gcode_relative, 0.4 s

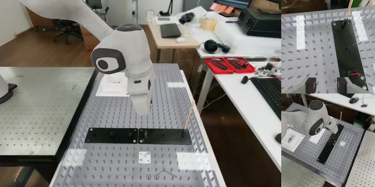R 752 50 100, 23 1 -97, 11 -99 2, 28. Camera 829 -373 504, -19 75 -63, 97 25 0

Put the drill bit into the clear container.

G91 G1 X37.5 Y-36.0 Z-4.7 A0.5 B-2.1 C-1.5 S27.8
